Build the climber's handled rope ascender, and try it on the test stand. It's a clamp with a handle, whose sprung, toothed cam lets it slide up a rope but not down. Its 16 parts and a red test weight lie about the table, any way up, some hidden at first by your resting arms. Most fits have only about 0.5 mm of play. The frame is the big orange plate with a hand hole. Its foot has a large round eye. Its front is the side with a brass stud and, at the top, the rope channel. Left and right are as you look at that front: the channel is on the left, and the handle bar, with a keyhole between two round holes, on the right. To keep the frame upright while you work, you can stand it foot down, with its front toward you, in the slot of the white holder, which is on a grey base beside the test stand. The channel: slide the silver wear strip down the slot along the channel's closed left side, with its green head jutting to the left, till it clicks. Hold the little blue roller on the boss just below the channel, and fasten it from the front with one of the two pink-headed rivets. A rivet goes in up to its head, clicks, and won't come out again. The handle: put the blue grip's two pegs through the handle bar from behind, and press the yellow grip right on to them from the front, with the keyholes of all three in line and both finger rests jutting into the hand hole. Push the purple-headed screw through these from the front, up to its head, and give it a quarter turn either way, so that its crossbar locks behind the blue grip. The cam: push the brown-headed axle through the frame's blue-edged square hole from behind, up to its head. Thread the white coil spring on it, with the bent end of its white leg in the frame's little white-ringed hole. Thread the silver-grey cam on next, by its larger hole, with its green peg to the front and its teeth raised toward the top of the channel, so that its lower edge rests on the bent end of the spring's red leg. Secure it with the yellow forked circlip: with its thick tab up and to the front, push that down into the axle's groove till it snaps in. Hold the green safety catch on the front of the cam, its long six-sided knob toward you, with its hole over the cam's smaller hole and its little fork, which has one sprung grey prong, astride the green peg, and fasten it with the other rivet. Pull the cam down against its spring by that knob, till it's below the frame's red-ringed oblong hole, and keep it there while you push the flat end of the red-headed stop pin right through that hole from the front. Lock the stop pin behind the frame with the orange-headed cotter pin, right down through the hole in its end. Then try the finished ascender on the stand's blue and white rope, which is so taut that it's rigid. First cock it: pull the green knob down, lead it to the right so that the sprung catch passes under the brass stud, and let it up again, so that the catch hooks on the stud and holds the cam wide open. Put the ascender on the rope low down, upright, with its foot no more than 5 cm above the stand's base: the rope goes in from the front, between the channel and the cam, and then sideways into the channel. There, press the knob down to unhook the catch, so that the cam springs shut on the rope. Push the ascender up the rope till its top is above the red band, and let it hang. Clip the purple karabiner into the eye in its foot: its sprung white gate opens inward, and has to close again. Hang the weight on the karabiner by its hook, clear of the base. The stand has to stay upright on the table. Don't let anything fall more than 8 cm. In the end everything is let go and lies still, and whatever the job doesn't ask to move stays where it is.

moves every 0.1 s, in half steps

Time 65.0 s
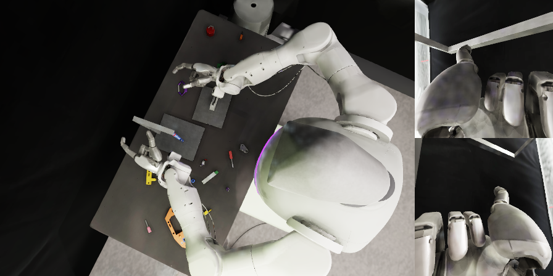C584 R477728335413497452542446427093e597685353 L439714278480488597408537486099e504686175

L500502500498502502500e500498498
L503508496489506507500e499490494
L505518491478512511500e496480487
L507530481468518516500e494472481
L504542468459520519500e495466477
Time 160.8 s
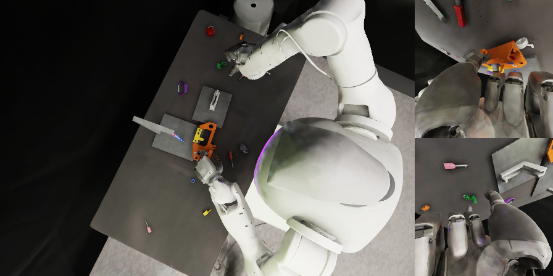C584 R533745361498600492502492400049e574623332 L506756262511589545405496532014e555717153

R523514507499510492500
R523514509499510494500
R523514509499510494500e483506488
R523514509499510492500e478506483
R512508504499504496500
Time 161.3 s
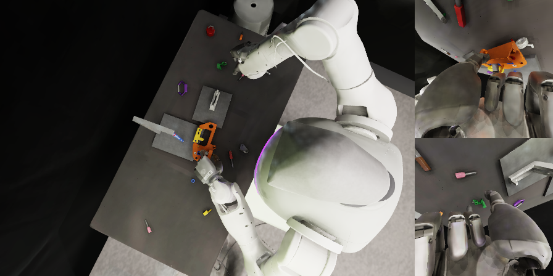C584 R539749363504600491492492401049e571625330 L506756262511589545405496532014e555717153

R514508504499506496500
R521510507499508494500
R525512507499510492500e483506488
R523512507499512492500e480508483
R521510507499510492500
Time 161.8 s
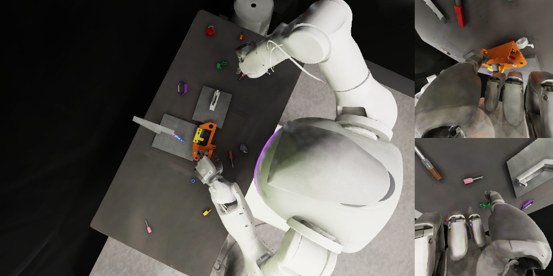C584 R544752364509599490484491402049e569626329 L506756262511589545405496532014e555717153

R521510507501508494500
R521510507501508494500
R525510509499512492500
R525510509499512492500e485510490
R525508507501512494500e482510485
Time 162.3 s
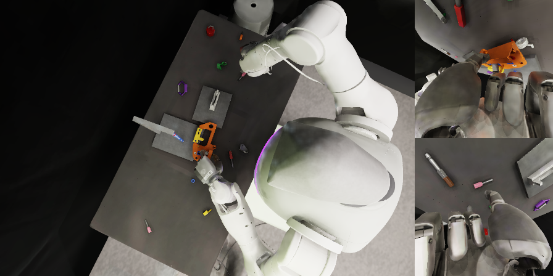C584 R551754367515598488472493404049e567629329 L506756262511589545405496532014e555717153

R523508507501512492500
R517506506499508494500
R518506504501508496500
R519506507501510494500
R519506507501510494500e487510490
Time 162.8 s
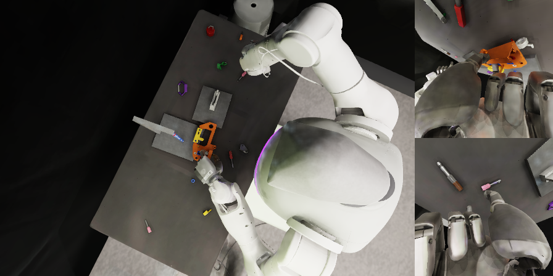C584 R557756368519597487463495407049e565631329 L506756262511589545405496532014e555717153

R519506507501510496500e486508486
R516504504501508496500
R514504504501508496500
R514504504501506496500
R510502503
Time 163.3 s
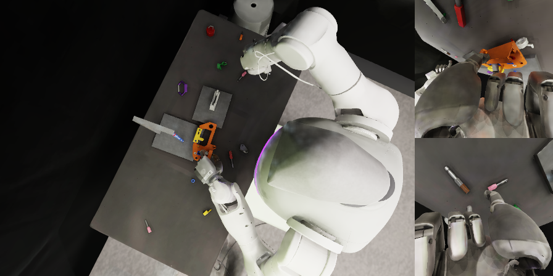C584 R560757369522597486457497410049e563633327 L506756262511589545405496532014e555717153

R508502503500504498500e489506489
R510502503500506498500e487508488
R508502503500506498500
R508502503501506496500
R508502503
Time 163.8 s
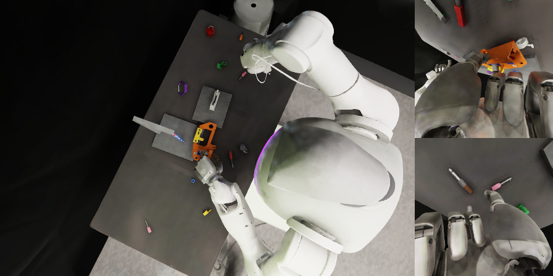C584 R563757370523596485452498412049e562634326 L506756262511589545405496532014e555717153

R508502501500504498500
R508500501
R508500503500504498500
R506502503500506498500e491506491
R506502503e489506489
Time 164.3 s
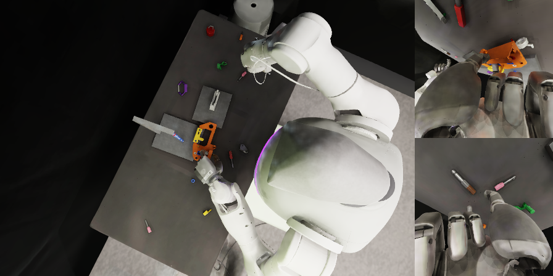C584 R565758371524596485448499414049e561635326 L506756262511589545405496532014e555717153

R506500503500502498500
R506502501500504498500
R506502501500504498500
R508500503502504498500
R508502503500504498500
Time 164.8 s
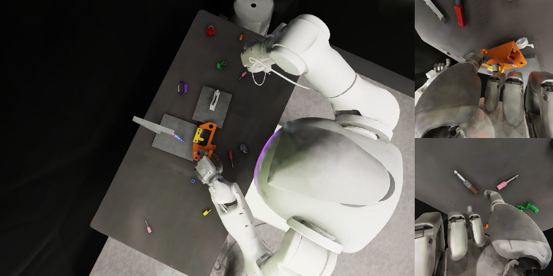C584 R566758371525595484446501416049e561636325 L506756262511589545405496532014e555717153

R504502501
hold
hold
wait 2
R502508500502500500478
R502516498502498500478
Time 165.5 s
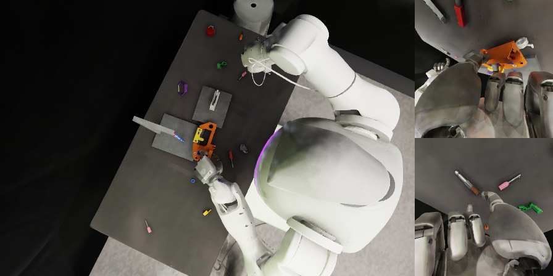C584 R567759371526595485445501416032e560637326 L506756262511589545405496532014e555717153

R500520498502496502493
R500518498
R502516498502496500500
R500512500
R500510498
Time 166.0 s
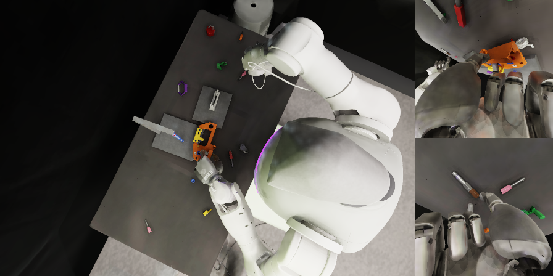C584 R567763371525596487447502415027e559640326 L506756262511589545405496532014e555717153

R500510498
R500510500
R500510500502498500500
R500510500
R500508498
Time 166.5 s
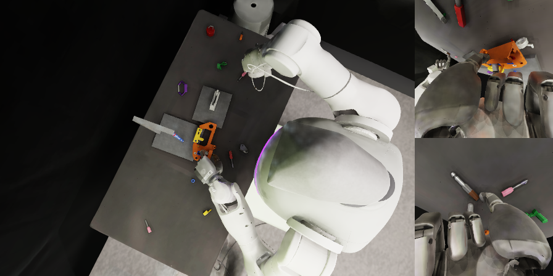C584 R568766370526596488448503415027e559642327 L506756262511589545405496532014e555717153

R500506500
R500506500
R500508500
R500508500
R502508498
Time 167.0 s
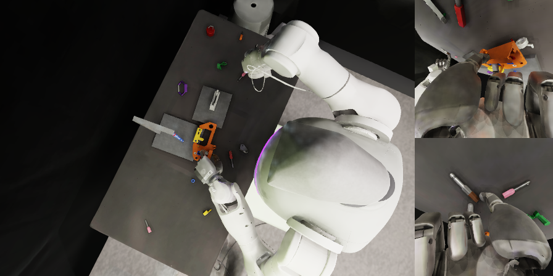C584 R568768370526596488448503414027e559644327 L506756262511589545405496532014e555717153

R502508498
R500506500
R500506500
R500508500
R500504500
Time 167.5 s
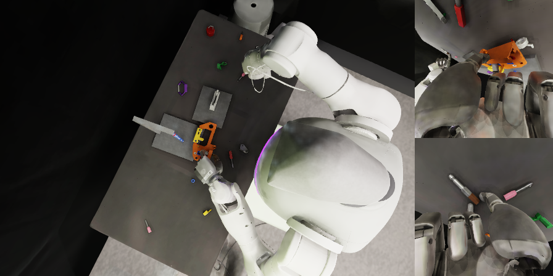C584 R568769370526596488448503414027e558645327 L506756262511589545405496532014e555717153

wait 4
R500502500
R500504500500498502500
R500504500
R500504500
hold
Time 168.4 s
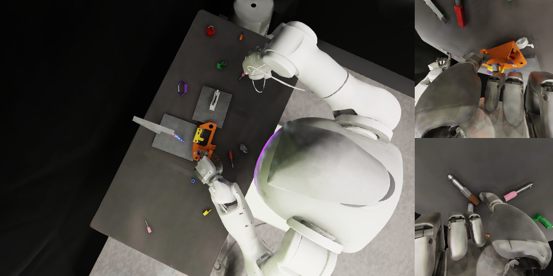C584 R568770370525596488449502414027e559646328 L506756262511589545405496532014e555717153

R500504500
R500500500
hold
hold
hold
R500498500500500500473
